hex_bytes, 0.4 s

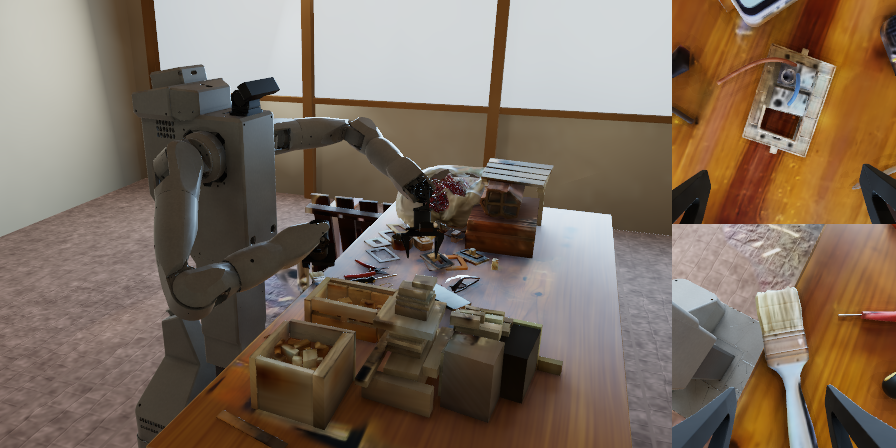R -57 784 1758, -3 77 64, 100 1 4, 55. L 285 768 1805, -2 91 -42, -100 -3 0, 89. Base. Head 0 58. Camera 871, 0 34 94, 100 0 0

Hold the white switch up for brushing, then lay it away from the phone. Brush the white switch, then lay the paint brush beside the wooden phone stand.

7858278BC7E88067F75F884E7658E67447FFA8701E800800800800800
